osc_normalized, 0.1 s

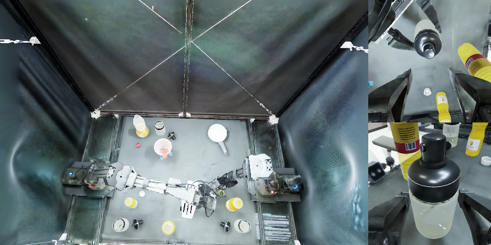R -121 -28 72, -53 83 -19, 84 54 -1, 61. L -119 -20 199, 1 3 -100, -99 15 0, 53. Camera -221 8 1250, 44 -1 -90, 3 -100 2

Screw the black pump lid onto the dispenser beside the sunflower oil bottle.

[-0.075, -0.015, 0.000, 0.005, 0.000, 0.057, -0.38, 0.011, 0.064, 0.009, -0.006, -0.002, 0.035, -0.59]
